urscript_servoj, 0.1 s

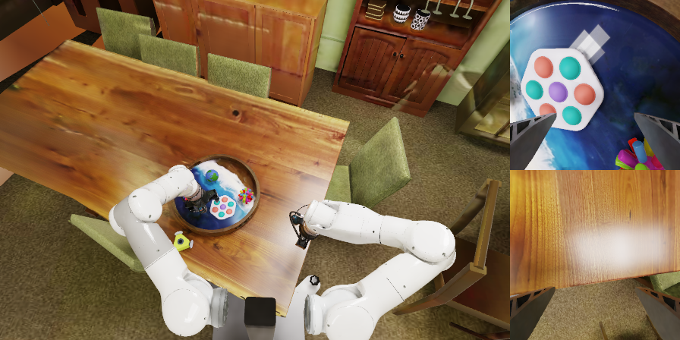R joints 38 -39 -49 -128 97 56 -6, 341 -151 132, 17 5 -98, 90 -42 13, 81. L joints -31 -52 75 -83 2 -33 -16, 481 280 67, 12 -22 -97, -42 87 -25, 81. Camera -121 20 1319, 54 4 -84, 6 -100 0
servoj([0.6673, -0.6852, -0.8587, -2.2372, 1.6859, 0.9731, -0.1007]) # right
rq_move(0) # right
servoj([-0.5445, -0.9156, 1.3080, -1.4552, 0.0405, -0.5840, -0.2813]) # left
rq_move(2) # left

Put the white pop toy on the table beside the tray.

servoj([-0.5520, -0.9062, 1.3095, -1.4680, 0.0336, -0.5875, -0.2780]) # left
rq_move(1) # left
